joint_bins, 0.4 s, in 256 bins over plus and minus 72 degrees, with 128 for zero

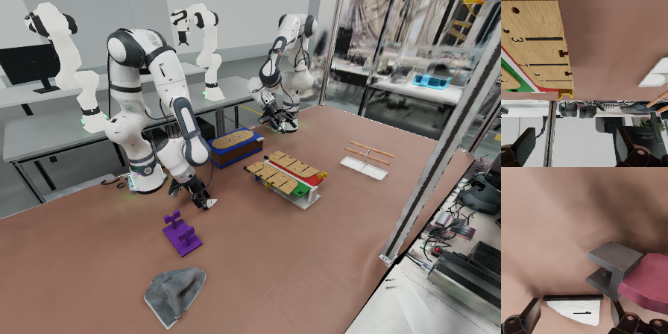R joints 45 10 -15 -159 131 164 27, 307 -366 10, 24 34 -91, -82 57 0, 77. L joints -68 -5 -3 -146 79 124 48, 336 145 239, 84 7 -53, -7 100 1, 85. Camera 1050 -716 775, -63 52 -58, 64 77 0

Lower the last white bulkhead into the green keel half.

128 128 128 128 128 128 128 225 128 128 128 128 128 128 128 255
